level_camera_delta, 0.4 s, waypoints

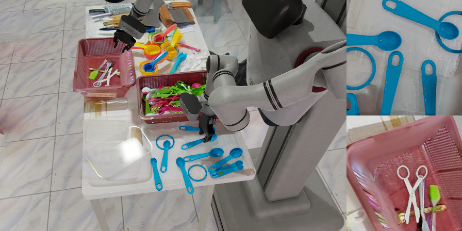R -211 806 1087, -46 88 10, -85 -47 25, 31. L 121 923 720, -5 100 -2, -35 0 94, 32. Camera 963, 1 75 66, 100 -1 0

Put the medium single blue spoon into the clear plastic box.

R500500500500500500499 L498523500500499501495
